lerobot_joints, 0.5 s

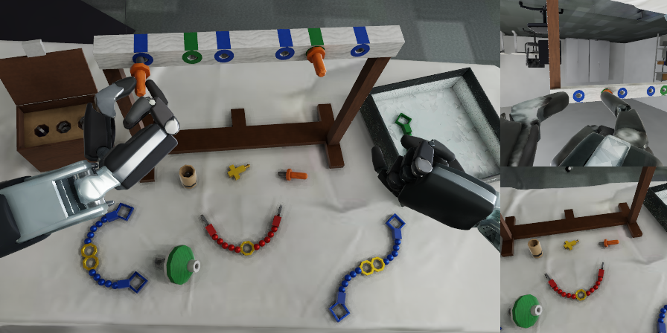R joints -42 -88 27 -112 92 -8 -22, 392 -227 297, 90 35 -26, -36 93 0, 35, tips 9 12 127, 9 77 144, -2 35 87, -18 32 83, -36 29 82. L joints -82 59 -57 -109 -118 -25 -27, 449 108 345, 100 2 8, 4 -94 -33, 11, tips -8 15 126, -4 60 142, 4 34 85, 21 31 80, 37 31 78. Camera 154 1 757, 40 -7 -91, -1 -100 7
{"right_j1.pos": -42.4, "right_j2.pos": -87.7, "right_j3.pos": 27.3, "right_j4.pos": -112.0, "right_j5.pos": 92.2, "right_j6.pos": -7.9, "right_j7.pos": -21.9, "right_grip.pos": 36, "right_thumb_x.pos": 9.5, "right_thumb_y.pos": 11.9, "right_thumb_z.pos": 126.8, "right_index_x.pos": 8.8, "right_index_y.pos": 76.7, "right_index_z.pos": 143.6, "right_middle_x.pos": -1.9, "right_middle_y.pos": 35.5, "right_middle_z.pos": 86.5, "right_ring_x.pos": -18.4, "right_ring_y.pos": 31.8, "right_ring_z.pos": 83.3, "right_little_x.pos": -35.8, "right_little_y.pos": 29.5, "right_little_z.pos": 81.9, "left_j1.pos": -82.1, "left_j2.pos": 59.4, "left_j3.pos": -56.5, "left_j4.pos": -108.7, "left_j5.pos": -118.1, "left_j6.pos": -25.0, "left_j7.pos": -27.0, "left_grip.pos": 12, "left_thumb_x.pos": -7.7, "left_thumb_y.pos": 15.4, "left_thumb_z.pos": 126.1, "left_index_x.pos": -4.2, "left_index_y.pos": 59.9, "left_index_z.pos": 142.2, "left_middle_x.pos": 4.4, "left_middle_y.pos": 33.5, "left_middle_z.pos": 84.7, "left_ring_x.pos": 20.6, "left_ring_y.pos": 31.1, "left_ring_z.pos": 80.5, "left_little_x.pos": 37.1, "left_little_y.pos": 31.2, "left_little_z.pos": 77.7}

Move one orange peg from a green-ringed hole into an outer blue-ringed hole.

{"right_j1.pos": -42.4, "right_j2.pos": -87.7, "right_j3.pos": 27.3, "right_j4.pos": -112.0, "right_j5.pos": 92.2, "right_j6.pos": -7.9, "right_j7.pos": -21.9, "right_grip.pos": 32, "right_thumb_x.pos": 9.5, "right_thumb_y.pos": 11.3, "right_thumb_z.pos": 126.9, "right_index_x.pos": 8.8, "right_index_y.pos": 76.8, "right_index_z.pos": 143.6, "right_middle_x.pos": -1.9, "right_middle_y.pos": 35.5, "right_middle_z.pos": 86.5, "right_ring_x.pos": -18.4, "right_ring_y.pos": 31.8, "right_ring_z.pos": 83.3, "right_little_x.pos": -35.8, "right_little_y.pos": 29.5, "right_little_z.pos": 81.9, "left_j1.pos": -82.4, "left_j2.pos": 59.1, "left_j3.pos": -56.6, "left_j4.pos": -107.5, "left_j5.pos": -118.3, "left_j6.pos": -24.8, "left_j7.pos": -26.2, "left_grip.pos": 0, "left_thumb_x.pos": -7.7, "left_thumb_y.pos": 15.1, "left_thumb_z.pos": 126.1, "left_index_x.pos": -4.2, "left_index_y.pos": 60.3, "left_index_z.pos": 142.3, "left_middle_x.pos": 4.4, "left_middle_y.pos": 33.5, "left_middle_z.pos": 84.6, "left_ring_x.pos": 20.6, "left_ring_y.pos": 31.1, "left_ring_z.pos": 80.5, "left_little_x.pos": 37.1, "left_little_y.pos": 31.2, "left_little_z.pos": 77.7}
